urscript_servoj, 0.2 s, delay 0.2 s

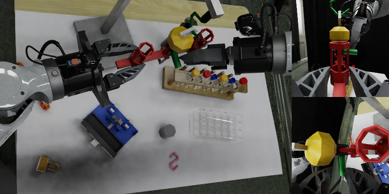R joints -19 -11 3 -109 132 50 3, 366 -144 332, 13 80 -59, 15 -60 -78, 24. L joints 73 -47 -43 -99 -41 -10 -35, 381 -47 300, 26 -96 0, -96 -26 0, 29. Camera 149 203 924, 22 -38 -90, -10 -93 37
servoj([-0.3301, -0.1889, 0.0527, -1.9030, 2.3046, 0.8661, 0.0609]) # right
rq_move(179) # right
servoj([1.2743, -0.8201, -0.7448, -1.7239, -0.7092, -0.1811, -0.6022]) # left
rq_move(161) # left

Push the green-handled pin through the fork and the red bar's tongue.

servoj([-0.2998, -0.1339, 0.0765, -1.9044, 2.3187, 0.9329, 0.0753]) # right
rq_move(177) # right
rq_move(253) # left
